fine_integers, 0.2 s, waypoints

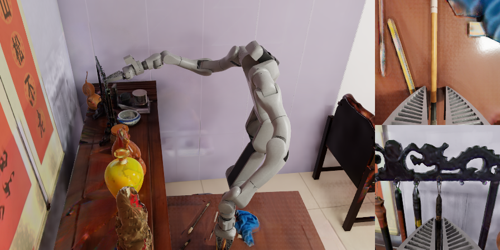R 826 -312 563, 95 20 -26, 21 -98 0, 8. L 225 556 15, -1 0 -100, -90 44 1, 27. Camera 517 1572 1486, -8 -82 -56, -99 10 0
82633,-31240,56277,-23802,-2496,-18306,776,22506,55574,1510,16565,-26630,-50,2723

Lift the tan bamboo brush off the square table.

82632,-31240,56278,-23804,-2506,-18296,0,22506,55574,1510,16565,-26630,-50,2541
